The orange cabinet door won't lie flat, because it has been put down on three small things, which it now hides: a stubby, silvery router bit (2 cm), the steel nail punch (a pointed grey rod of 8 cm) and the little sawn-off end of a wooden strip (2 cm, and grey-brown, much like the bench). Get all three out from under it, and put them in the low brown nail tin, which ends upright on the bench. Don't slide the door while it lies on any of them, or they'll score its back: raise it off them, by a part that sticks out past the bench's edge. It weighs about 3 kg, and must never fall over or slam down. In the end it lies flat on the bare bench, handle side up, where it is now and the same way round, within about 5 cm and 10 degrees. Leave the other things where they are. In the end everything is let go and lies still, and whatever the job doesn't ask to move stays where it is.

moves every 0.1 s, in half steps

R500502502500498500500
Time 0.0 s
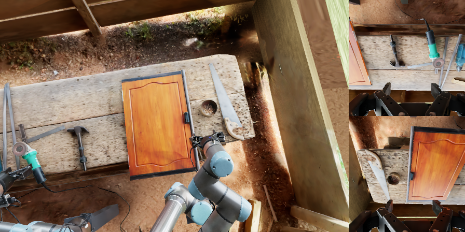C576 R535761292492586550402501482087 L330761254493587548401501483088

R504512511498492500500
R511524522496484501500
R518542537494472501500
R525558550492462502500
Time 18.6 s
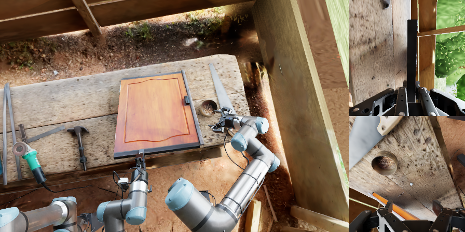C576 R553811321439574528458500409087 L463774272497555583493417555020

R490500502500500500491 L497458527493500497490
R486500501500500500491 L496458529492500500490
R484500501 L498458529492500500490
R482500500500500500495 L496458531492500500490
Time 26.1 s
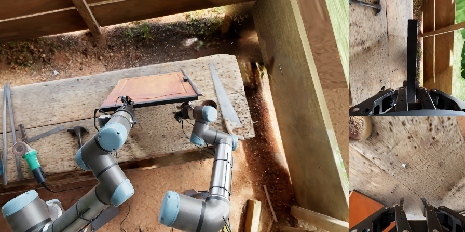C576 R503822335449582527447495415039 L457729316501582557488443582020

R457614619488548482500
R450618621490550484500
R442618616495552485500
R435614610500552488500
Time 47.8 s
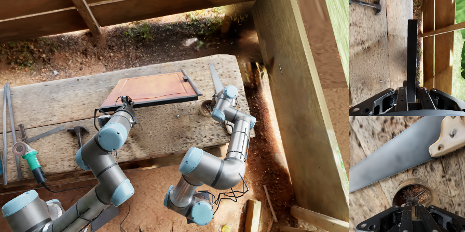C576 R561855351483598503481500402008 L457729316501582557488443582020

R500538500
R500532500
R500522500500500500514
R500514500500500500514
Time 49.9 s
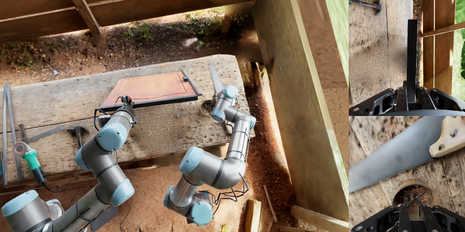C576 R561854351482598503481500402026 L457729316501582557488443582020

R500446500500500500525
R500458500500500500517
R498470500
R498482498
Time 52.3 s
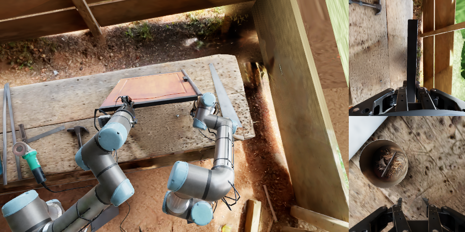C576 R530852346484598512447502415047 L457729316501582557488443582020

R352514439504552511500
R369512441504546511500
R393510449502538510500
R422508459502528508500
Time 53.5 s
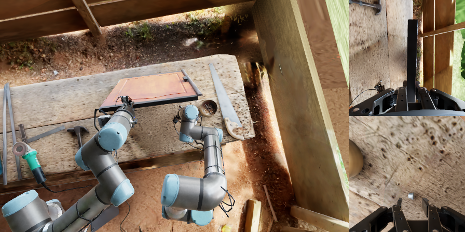C576 R509853336482597519427500431047 L457729316501582557488443582020

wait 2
R498510502
R497522505
R493534506
R491544506
R489548506
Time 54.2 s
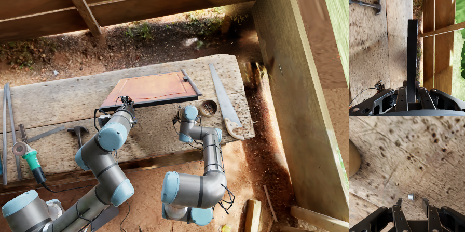C576 R508857337482596519427500431047 L457729316501582557488443582020

R489548506
R491546508
R491544508
R495536505
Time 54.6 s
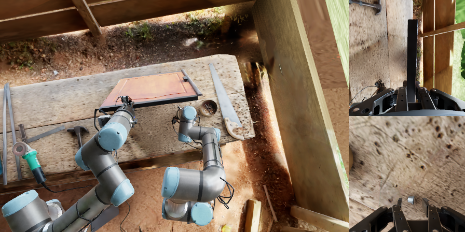C576 R507862338482596519427500431047 L457729316501582557488443582020

R497528505
R498520502500500498460
R498512500500500498460
R500508500500500498460
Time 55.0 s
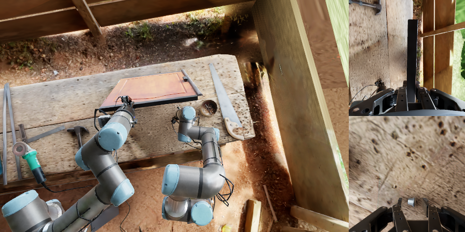C576 R506864338482596519427500431043 L457729316501582557488443582020

R500506500
R500504500500500500461
R500504500500500500476
R500504500500500500482
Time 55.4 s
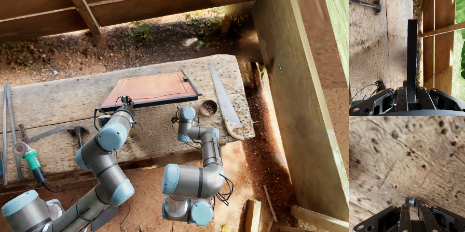C576 R506864338482597519427500431017 L457729316501582557488443582020

R502502498500500500482
R502502498498500500482
hold
hold
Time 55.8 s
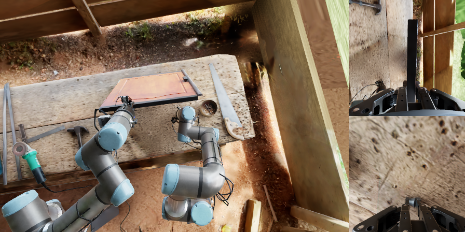C576 R506864338482596519427501431017 L457729316501582557488443582020

hold
hold
R503490495
R505480493
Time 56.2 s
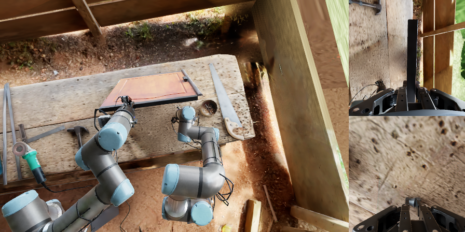C576 R506864338482597519427500431017 L457729316501582557488443582020

R506468491
R509458492
R509450492
R511448492
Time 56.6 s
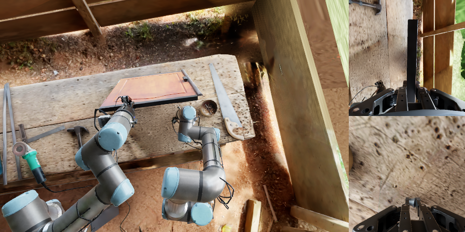C576 R507861337482597518427500431017 L457729316501582557488443582020

R511448492
R511448492
R507460496
R505470497
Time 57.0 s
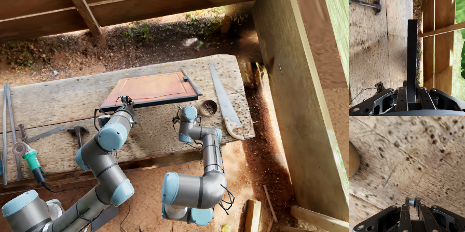C576 R508855336482597518427500431017 L457729316501582557488443582020

R504482499
R502488502
R502492502
R500492502
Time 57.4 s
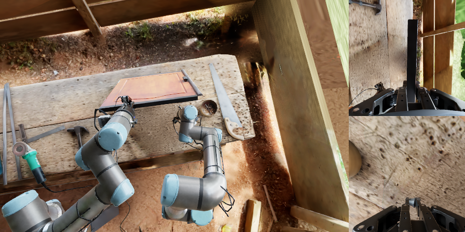C576 R508854336482597518427500431017 L457729316501582557488443582020

R500494502
R500496502
hold
hold
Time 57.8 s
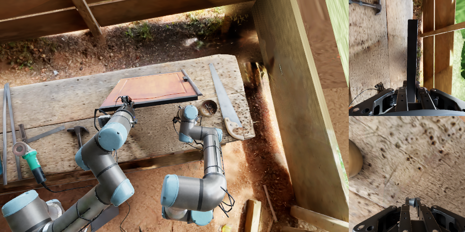C576 R508853336482597519427500431017 L457729316501582557488443582020

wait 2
R525498511
R592492538
R679482567
R762476580
R728478567
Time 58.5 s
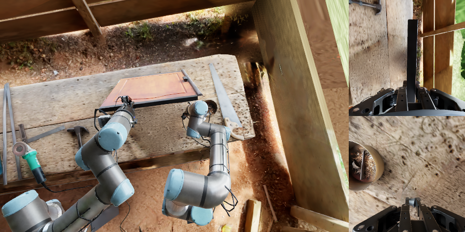C576 R526851343482597519427500431017 L457729316501582557488443582020

R744478555
R703482535
R650488522
R596492511
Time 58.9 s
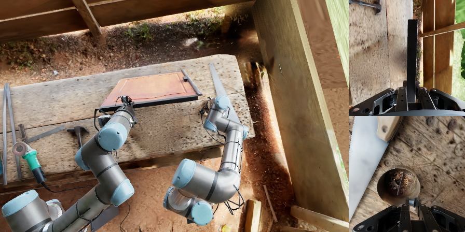C576 R549849348482597519427500431017 L457729316501582557488443582020

R552498505
R525500501
R512502500
R506502499
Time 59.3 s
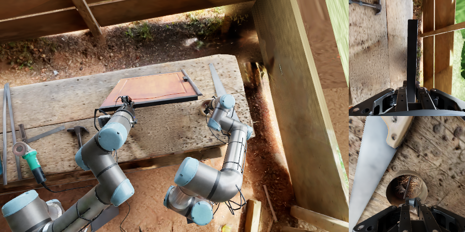C576 R555848349482597519427500431017 L457729316501582557488443582020

R502504500
hold
hold
hold
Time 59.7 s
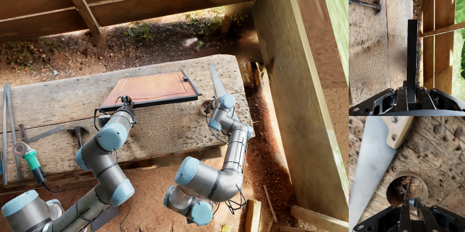C576 R556848349482597518427500431017 L457729316501582557488443582020

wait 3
R498510500
R498522500
R498534500 L500504498
R498544498 L499504496
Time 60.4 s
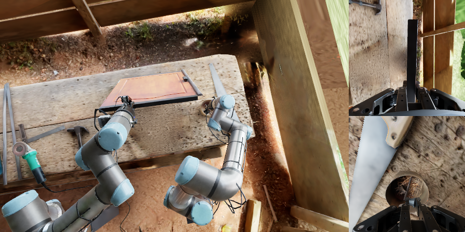C576 R556850349482597519427500431017 L457729316501582557488443582020

R498548498 L501504496
R500550498 L501504496
R500540498 L501504496
R500532498 L502506489
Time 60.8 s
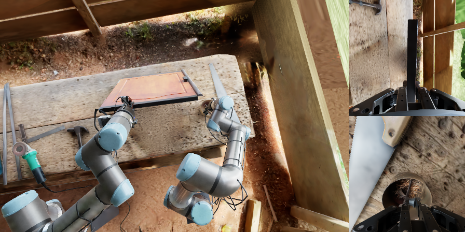C576 R555856349482597519427500431017 L457730316501582557488443582020

R500526498 L503510483
R500518498500500500514 L503516475502500502490
R500512498500500500514 L504520469504500501490
R500508498500500500514 L504524462506500501490
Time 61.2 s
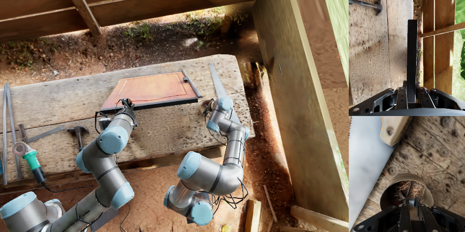C576 R555858349482597519427500431017 L457731314500582558489443581020

R500504500500500500514 L506526460508500500490
R500504500500500500514 L506528458508500500490
R500502500 L506528458508500500490
L506528458508500500490
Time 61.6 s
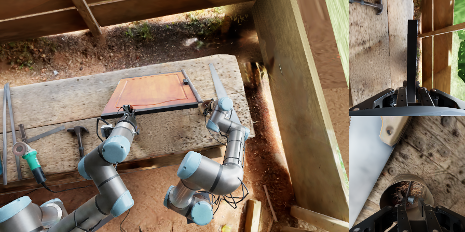C576 R555859349482597519427500431031 L458734309500580560489440579020

L504524462508500500490
R500492500 L504526462508500500490
R500484500 L504526462508500500490
R502474500 L506526460508500500490
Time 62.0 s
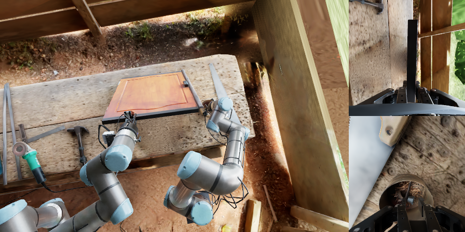C576 R555859349482597519427500431031 L458737305499578562489438578020

R502466500 L506528460508500500490
R502462502 L506528460508500500490
R502464502 L504526462508502500490
R502464502500500500508 L504526462508502500490
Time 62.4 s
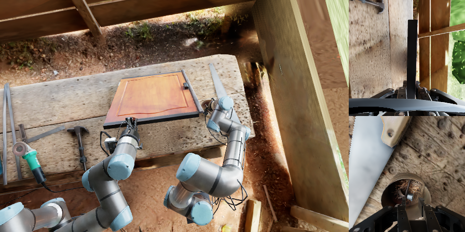C576 R555855348482597518427500431031 L459742301499576565489435575020

R502466502500500500508 L504526462508502500490
R502466502502500500508 L504526462508500500490
R502464502502500500508 L504528460510500500490
R502464502 L504528460510500500490
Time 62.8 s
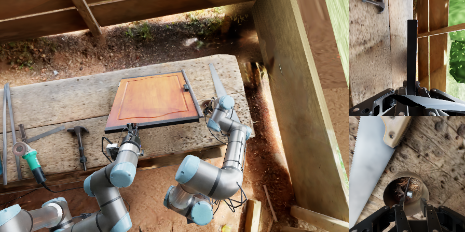C576 R555852348482597518427500431039 L460745296499574568490433573020

R502466502 L505526464508500500490
R510466498 L503524467508500500490
R518464496 L503524467508500500490
R523460493 L503526467508500500490
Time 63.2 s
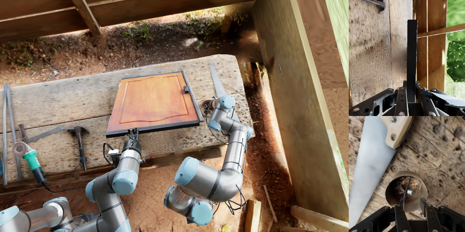C576 R555849348482597519427500431039 L460748293498572570490430571020

R529458492 L503526467508500500490
R531458492 L505526466508500500490
R532458489 L505526466508500500490
R527464492 L504520473508500500490
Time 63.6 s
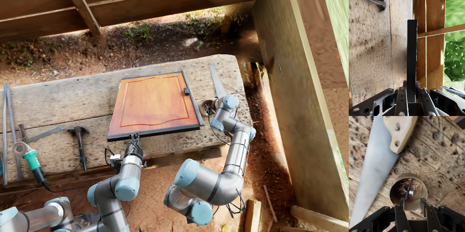C576 R559844347482597519427500431039 L461752289498569572491428569020

R527464492 L503522473508500500490
R527464492 L503522473508500500490
R529462490 L502524471508500500490
R531460490 L502526469508502500490
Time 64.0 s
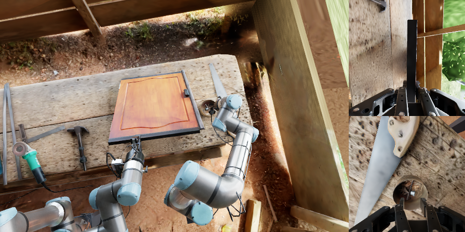C576 R562840346482597519427500431039 L461756286497567574491426566020

R532458489 L504528469508502500490
R534456489 L503530467508502498490
R527464492 L503524473506500499490
R519472494 L503524473506500499490
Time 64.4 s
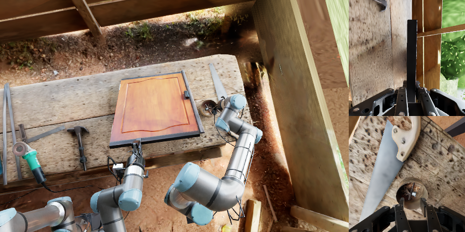C576 R565836344482597519427500431039 L462759282497565576492424564020

R512482498 L503526473508500500490
R508488498 L504528471508500500490
R506492501 L504532469508500500490
R504492501 L504532469510500500490
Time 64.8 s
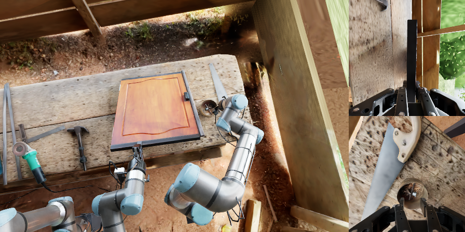C576 R566835344482597519427500431039 L462763279497562578492422562020

R502494502 L504530471508500500490
R502496500 L502532471508500500490
L502532471508500500490
L502534471508500500490
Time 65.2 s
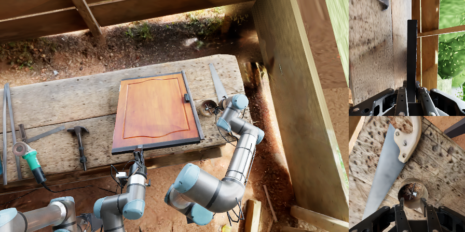C576 R567834344482597519427500431039 L463767276497560580492420559020

L504536471510500500490
L504536469510500500490
L504532473508500500490
L503532473508502500490
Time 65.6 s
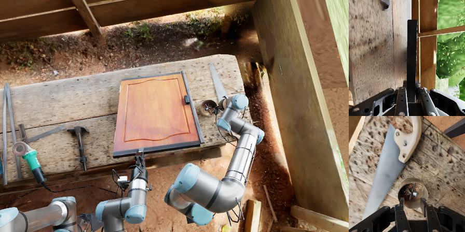C576 R567834344482597519427500431039 L463772272496557582492418556020

L503534473508502500490
L503536473508502500490
L502538471508500500490
L502538471510500500490
